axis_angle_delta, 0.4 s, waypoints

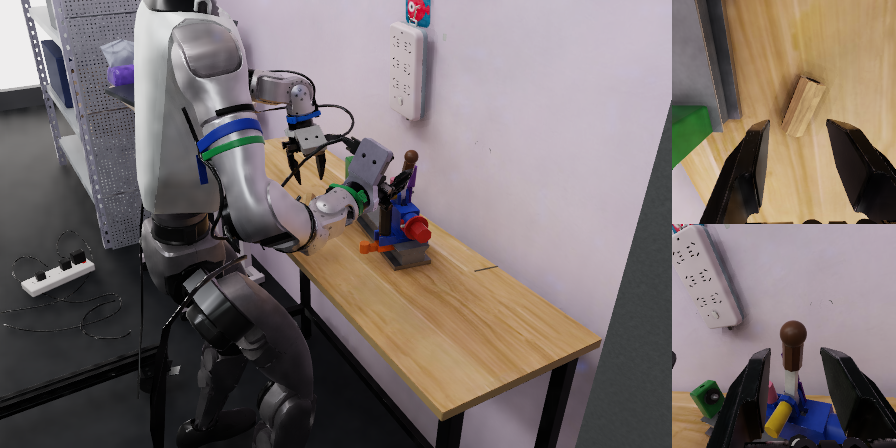R 301 -47 191, 86 48 15, 51 -82 -28, 37. L 221 199 78, 10 -15 -98, -99 0 -11, 40. Camera -87 -875 585, 28 83 -48, 95 -32 0

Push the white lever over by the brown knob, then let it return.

right position: 0.0 0.0 0.0; rotation: 0.90 0.12 0.41 0.1; gripper: 3.7
left position: -0.1 0.6 -2.1; rotation: 0.43 0.18 -0.88 22.7; gripper: 3.9
